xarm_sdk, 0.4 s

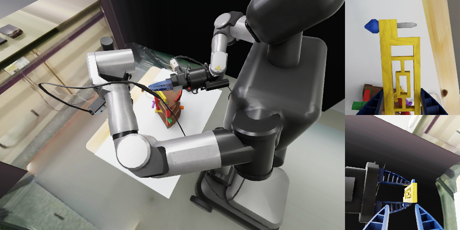R 396 79 378, 80 59 -10, 16 -36 -92, 29. L 480 203 330, 20 1 -98, 95 -24 19, 40. Camera 104 436 910, 24 -45 -86, -88 -47 0
right.set_servo_cartesian([395.8, 78.7, 377.8, -96.3, -22.5, -50.9])
right.set_gripper_position(245)
left.set_servo_cartesian([479.7, 203.2, 329.8, 168.8, -3.1, 76.3])
left.set_gripper_position(333)

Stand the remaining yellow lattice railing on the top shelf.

right.set_servo_cartesian([384.4, 72.1, 387.6, -84.8, -21.7, -55.4])
right.set_gripper_position(248)
left.set_servo_cartesian([471.4, 162.2, 372.6, 167.8, -0.7, 86.7])
left.set_gripper_position(0)
